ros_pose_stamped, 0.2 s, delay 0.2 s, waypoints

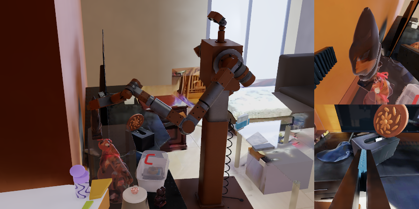R 270 -313 173, 95 5 -31, 5 -100 -1, 0. L 717 262 560, 54 -73 -42, -80 -59 -1, 88. Camera 565 1774 1106, -10 -93 -34, -99 11 0
right_pose: {position: {x: 0.2703, y: -0.3130, z: 0.1728}, orientation: {x: -0.808, y: -0.017, z: -0.589, w: 0.017}}
right_gripper: {position: 0.0000}
left_pose: {position: {x: 0.7168, y: 0.2620, z: 0.5595}, orientation: {x: 0.752, y: -0.382, z: 0.481, w: 0.239}}
left_gripper: {position: 0.0880}

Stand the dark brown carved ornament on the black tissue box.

right_pose: {position: {x: 0.2703, y: -0.3130, z: 0.1728}, orientation: {x: -0.809, y: -0.020, z: -0.588, w: 0.015}}
left_pose: {position: {x: 0.7341, y: 0.2364, z: 0.5459}, orientation: {x: 0.751, y: -0.381, z: 0.481, w: 0.243}}
left_gripper: {position: 0.0478}
